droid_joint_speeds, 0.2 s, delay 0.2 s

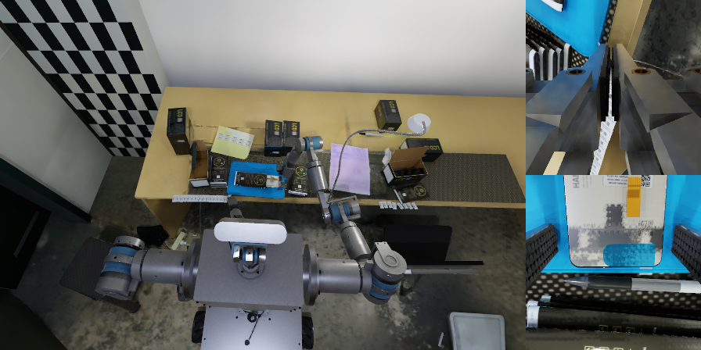R joints 154 -98 -103 -40 18 102 -71, 537 -107 9, 0 17 -99, 100 -3 0, 82. L joints -80 -109 161 -104 59 106 23, 410 141 32, 60 22 -77, -73 -26 -64, 1. Camera -129 -25 1307, 48 1 -88, 5 -100 2

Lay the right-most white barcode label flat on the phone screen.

[0.00, 0.00, 0.00, 0.00, 0.00, 0.00, 0.00, 0.10, -0.27, -0.20, 0.02, 0.23, -0.17, 0.17, -0.06, 1.00]
